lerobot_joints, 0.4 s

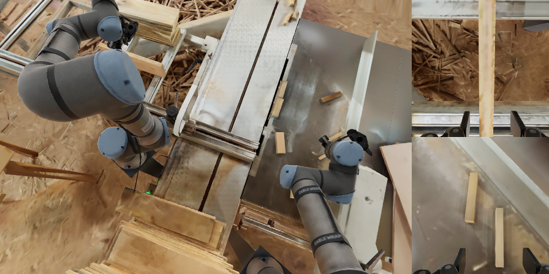R joints -58 -103 -123 -28 72 47, 569 -284 81, 39 -13 -91, -31 -95 0, 67. L joints -32 -89 -119 -59 95 128, 331 711 146, -4 9 -100, -94 -34 1, 48. Camera 73 -10 996, 21 18 -96, 65 -76 0
{"right_j1.pos": -57.5, "right_j2.pos": -102.7, "right_j3.pos": -122.8, "right_j4.pos": -28.5, "right_j5.pos": 71.6, "right_j6.pos": 47.4, "right_grip.pos": 77, "left_j1.pos": -31.5, "left_j2.pos": -88.6, "left_j3.pos": -118.8, "left_j4.pos": -59.5, "left_j5.pos": 95.0, "left_j6.pos": 128.4, "left_grip.pos": 55}

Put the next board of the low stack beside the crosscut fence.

{"right_j1.pos": -43.8, "right_j2.pos": -84.2, "right_j3.pos": -125.5, "right_j4.pos": -50.5, "right_j5.pos": 77.4, "right_j6.pos": 49.0, "right_grip.pos": 100, "left_j1.pos": -23.1, "left_j2.pos": -87.2, "left_j3.pos": -109.5, "left_j4.pos": -69.5, "left_j5.pos": 94.5, "left_j6.pos": 136.8, "left_grip.pos": 55}
